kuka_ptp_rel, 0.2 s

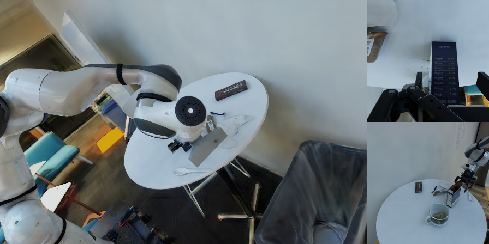R joints 8 27 -51 -113 60 89 -148, 507 -166 75, 18 73 -66, -98 21 -2, 71. Camera 243 -757 516, 39 77 -50, 60 -63 -49

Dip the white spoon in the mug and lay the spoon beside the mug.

PTP_REL {A1 2.02, A2 -2.49, A3 -0.49, A4 -0.43, A5 -6.30, A6 4.26, A7 -1.70}
GRIP(71.2)
